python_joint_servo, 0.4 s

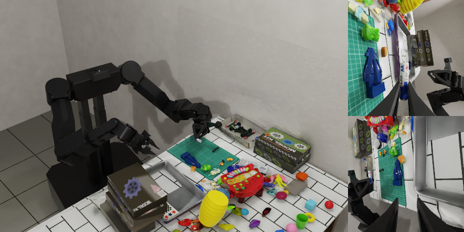R joints -71 14 51 -88 -103 -62 53, 660 37 147, 32 67 -67, 4 -72 -69, 27. L joints 33 -35 -2 90 103 26 -64, 651 279 108, 59 -77 -23, -8 -34 94, 12. Torso joints 160. Base. Camera 1784 -620 1225, -68 46 -56, 56 83 0
right.servo_j([-1.239, 0.241, 0.898, -1.542, -1.796, -1.083, 0.921])
right.gripper.move(0.027)
left.servo_j([0.576, -0.612, -0.029, 1.566, 1.805, 0.446, -1.114])
left.gripper.move(0.012)
torso.move(0.160)
base.move(0.000, 0.000, 0.000)

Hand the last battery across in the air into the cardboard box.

right.servo_j([-1.357, 0.252, 1.051, -1.527, -1.772, -1.177, 1.021])
right.gripper.move(0.028)
left.servo_j([0.652, -0.712, -0.108, 1.473, 1.710, 0.401, -1.185])
left.gripper.move(0.005)
